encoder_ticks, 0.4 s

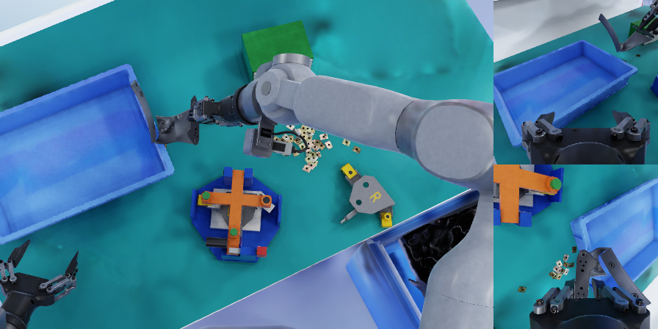R joints -128 -81 66 85 3 18 -5, 542 96 135, 17 58 -80, -4 81 58, 26. L joints 120 -72 -72 -136 -26 29 28, 299 347 139, 79 -18 -58, -24 -97 -2, 90. Camera 115 3 1254, 29 0 -96, -2 -100 0
588,1132,2800,3017,2083,2254,1987,26,3417,1233,1228,502,1754,2383,2367,90

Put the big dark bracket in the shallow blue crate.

557,1110,2899,3054,2166,2101,1881,7,3417,1233,1228,502,1754,2383,2367,90
